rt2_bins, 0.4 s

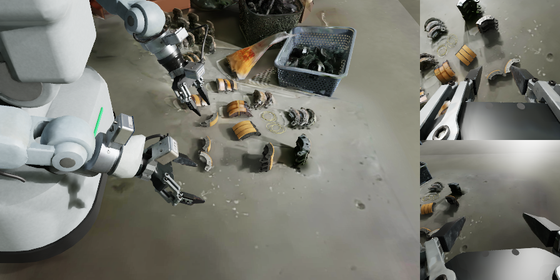R 307 -211 237, 81 12 -57, 14 -99 -1, 101. L 315 132 170, 50 -22 -84, -51 -85 -8, 51. Camera 314 -770 906, 2 72 -69, 100 -2 0

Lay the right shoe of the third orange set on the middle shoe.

0 128 128 128 128 128 128 0 131 105 98 150 168 93 129
